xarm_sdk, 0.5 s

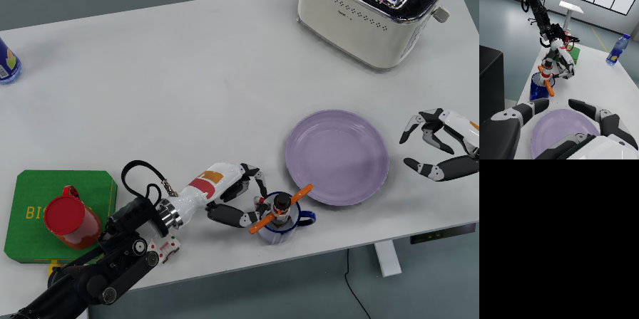R 403 -292 224, 0 97 -24, 96 7 27, 23, tips -8 109 204, -9 156 207, -16 119 145, -37 124 145, -55 128 144. L 397 -75 101, -43 -81 -41, 87 -50 7, 18, tips -16 124 183, -11 171 183, 1 134 131, 21 141 129, 39 150 128. Camera 148 9 948, 37 -7 -93, -18 -98 0
right.set_servo_cartesian([403.0, -291.5, 223.7, 132.2, -68.7, 139.7])
right.set_gripper_position(183)
right.move_thumb(-7.7, 108.9, 203.7)
right.move_index(-8.8, 155.7, 207.3)
right.move_middle(-16.1, 118.9, 144.6)
right.move_ring(-36.5, 123.5, 144.8)
right.move_little(-54.9, 128.1, 144.2)
left.set_servo_cartesian([396.7, -75.4, 101.4, 170.5, 65.6, 51.5])
left.set_gripper_position(161)
left.move_thumb(-16.3, 124.2, 183.5)
left.move_index(-10.6, 171.0, 182.9)
left.move_middle(1.2, 134.2, 131.1)
left.move_ring(20.7, 141.0, 129.5)
left.move_little(38.6, 149.8, 128.2)

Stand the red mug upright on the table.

right.set_servo_cartesian([403.1, -291.6, 223.8, 132.0, -68.7, 140.0])
right.set_gripper_position(238)
right.move_thumb(-7.7, 109.5, 203.6)
right.move_index(-8.8, 155.2, 207.1)
right.move_middle(-16.1, 119.0, 144.5)
left.set_servo_cartesian([403.9, -62.5, 149.5, 176.3, 69.3, 57.1])
left.set_gripper_position(225)
left.move_thumb(-16.3, 124.9, 183.3)
left.move_index(-10.6, 171.5, 183.2)
